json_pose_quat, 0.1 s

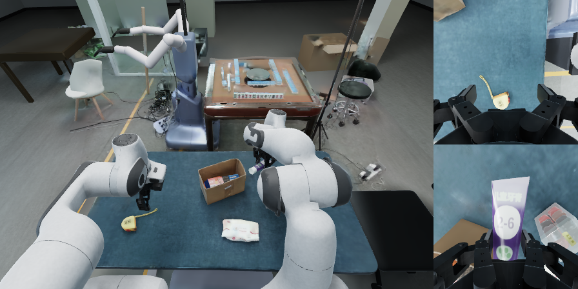R 617 -235 180, -8 11 -99, -70 -71 -2, 37. L 330 255 324, 0 3 -100, -100 2 0, 85. Camera -108 -36 1072, 70 3 -71, 2 -100 -3
{"right": {"position": [0.617, -0.235, 0.180], "rotation": [0.033, -0.923, 0.379, 0.058], "gripper": 0.037}, "left": {"position": [0.330, 0.255, 0.324], "rotation": [0.011, -0.699, 0.715, 0.008], "gripper": 0.085}}

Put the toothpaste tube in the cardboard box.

{"right": {"position": [0.600, -0.153, 0.214], "rotation": [0.048, -0.895, 0.434, 0.097], "gripper": 0.000}}
